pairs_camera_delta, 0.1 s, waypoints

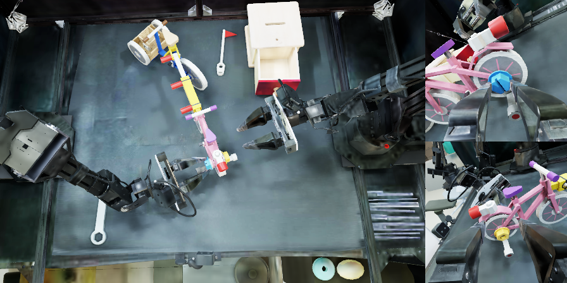R 77 -11 804, -95 32 6, -23 -79 56, 44. L -22 63 864, 92 -37 13, 34 92 21, 23. Camera 914, -1 -30 -95

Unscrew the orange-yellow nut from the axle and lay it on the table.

R: position x=+5 y=+21 z=+40 rotation rx=-1.2 ry=-0.8 rz=-1.8 grip=+1 | L: position x=+0 y=+0 z=-1 rotation rx=-0.1 ry=+0.1 rz=+0.0 grip=-23
